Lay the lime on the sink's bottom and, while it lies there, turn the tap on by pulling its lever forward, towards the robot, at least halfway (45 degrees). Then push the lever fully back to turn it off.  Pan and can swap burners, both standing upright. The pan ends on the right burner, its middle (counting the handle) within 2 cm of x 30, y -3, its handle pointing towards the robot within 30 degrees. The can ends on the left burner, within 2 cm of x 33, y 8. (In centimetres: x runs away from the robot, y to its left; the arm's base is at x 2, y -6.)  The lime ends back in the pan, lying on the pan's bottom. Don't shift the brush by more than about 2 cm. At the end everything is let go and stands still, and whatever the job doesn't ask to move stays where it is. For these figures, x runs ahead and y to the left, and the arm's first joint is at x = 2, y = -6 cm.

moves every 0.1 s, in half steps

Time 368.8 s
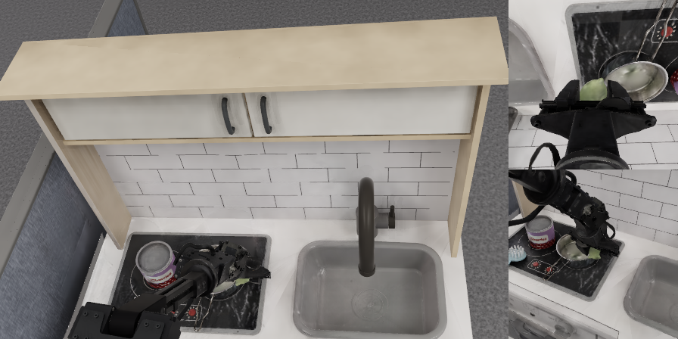C549 R461717379506591542401499515034

R403488547503494499490
R435518529
R462548512
R485554501
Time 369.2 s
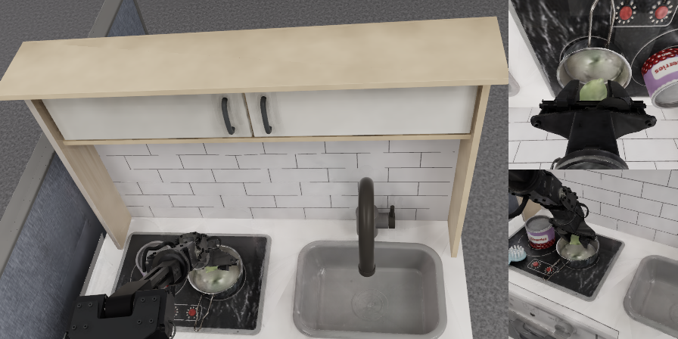C549 R450720386506589545401500513034

R497546497
R498534493
R501526492
R499514496
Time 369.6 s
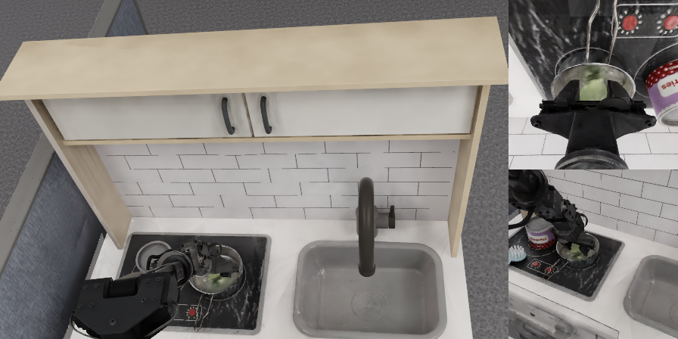C549 R450726386506589545401500513034

R499508496
R499504496
R499502496
R499502496
R499504496
hold
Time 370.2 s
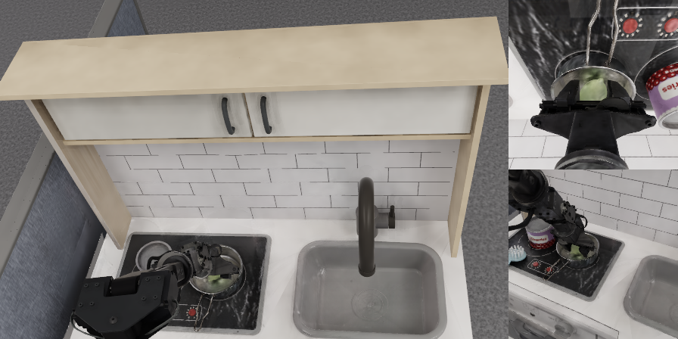C549 R450726385506590544401500513034

hold
hold
hold
R500500500500500500514
R500500500500500500508
